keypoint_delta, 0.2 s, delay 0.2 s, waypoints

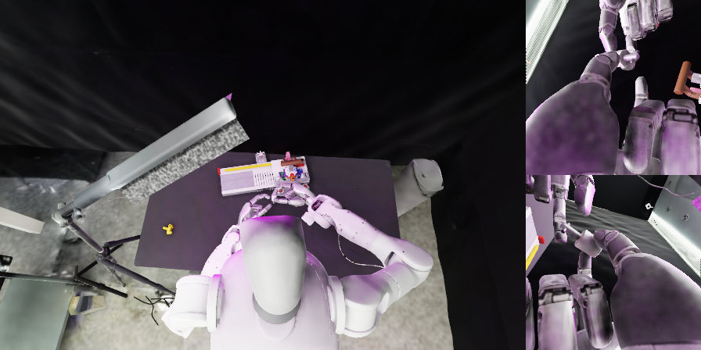R 43 1094 387, -97 19 -14, 4 -44 -90, 18, tips -42 -82 196, -42 -109 197, -26 -79 97, -5 -80 91, 14 -85 82. L 19 1125 373, 87 -40 27, -5 48 88, 37, tips -44 79 194, -44 126 195, -22 83 95, -3 85 90, 15 90 78. Camera 1301, -1 91 40, 100 1 0

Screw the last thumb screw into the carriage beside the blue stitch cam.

R500500500501492484499508516t500500500i500500500r500500500 L503493498500504499504513513t502503499i501497499m500500500
